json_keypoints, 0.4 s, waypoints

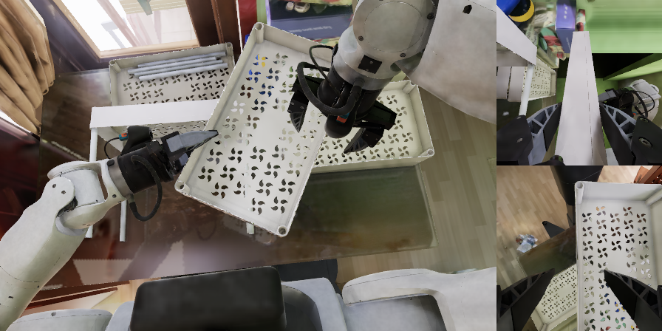R 280 -176 363, -21 17 -96, 51 86 3, 80. L 306 15 314, 29 -96 0, 0 0 100, 49. Camera 96 -49 892, 27 1 -96, -11 -99 -4
{"right": {"points": [305.4, -195.7, 478.3, 254.4, -218.5, 361.0, 305.4, -133.1, 364.4]}, "left": {"points": [271.2, 129.9, 314.1, 305.6, 15.0, 348.9, 305.9, 14.9, 280.0]}}

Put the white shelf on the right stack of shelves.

{"right": {"points": [302.4, -189.7, 478.9, 249.9, -217.9, 363.4, 299.7, -131.7, 362.6]}, "left": {"points": [271.1, 129.9, 313.9, 305.6, 15.0, 327.6, 305.8, 14.9, 301.2]}}
